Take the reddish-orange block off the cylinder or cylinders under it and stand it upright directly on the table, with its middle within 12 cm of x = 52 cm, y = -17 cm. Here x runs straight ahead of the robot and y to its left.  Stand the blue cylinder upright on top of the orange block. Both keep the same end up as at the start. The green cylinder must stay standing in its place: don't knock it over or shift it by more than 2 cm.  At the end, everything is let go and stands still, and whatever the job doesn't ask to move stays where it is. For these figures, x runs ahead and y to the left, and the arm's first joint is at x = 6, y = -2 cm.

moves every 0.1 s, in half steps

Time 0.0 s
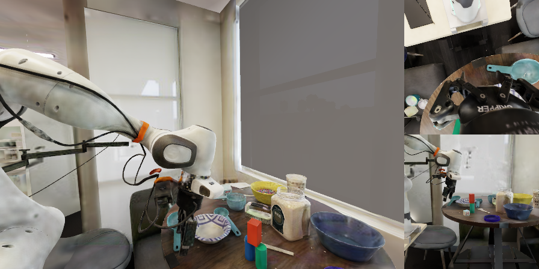C504 R483589364478597494476501597088e393483325

R509478498499510498500
R517454499499518496500
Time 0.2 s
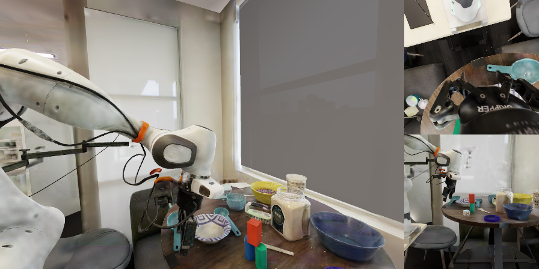C504 R483589364479597494478501597088e393483325

R530424496498530491500
R540398493498540491500
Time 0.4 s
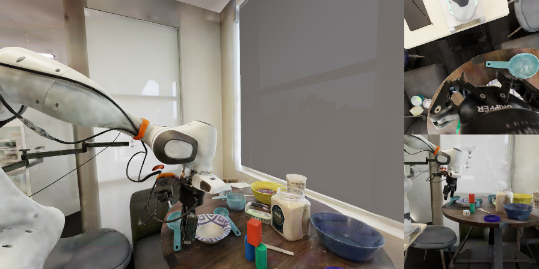C504 R485587364480598494482502598088e392483325

R548388487498546491500
R552388486498548491500
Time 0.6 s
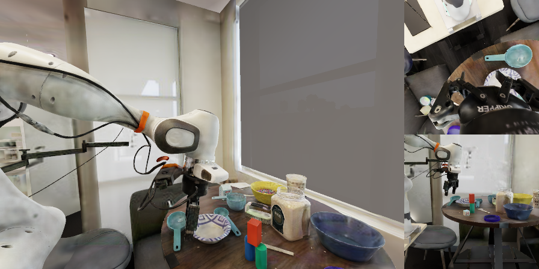C504 R490577363484599496495503600088e391483325

R561400485498550491500
R567412486498550491500
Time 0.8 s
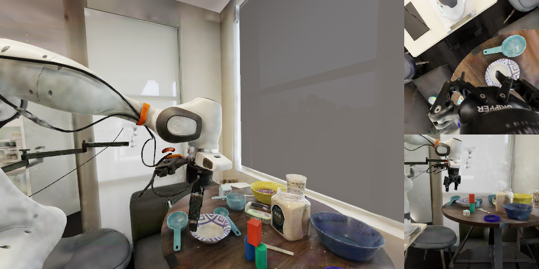C504 R494570362487599498507503600088e391483325

R577428487498548493484
R585442487497546495484
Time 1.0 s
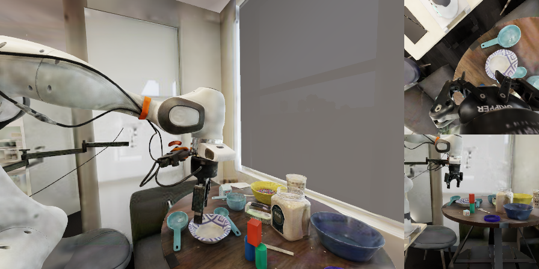C504 R500565362491600500519502598081e392483326

R574460490498536499487
R578472490498534499484
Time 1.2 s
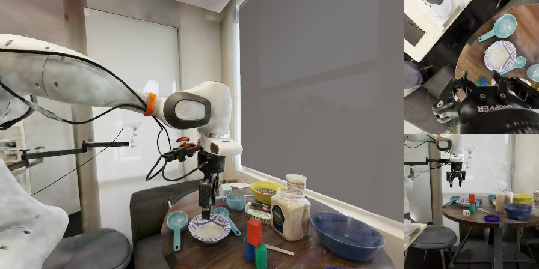C504 R505562361493600500528502596071e395483327

R584478489498536499488
R583480489498534499491
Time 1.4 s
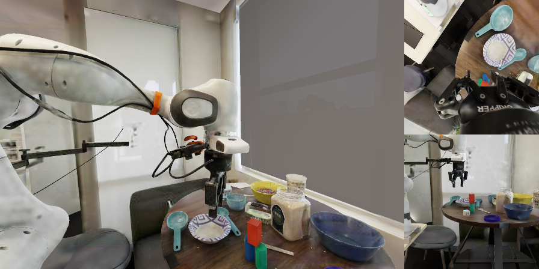C504 R510561360494600501535502594060e399483328

R593486488499534498500
R598490487497534495500
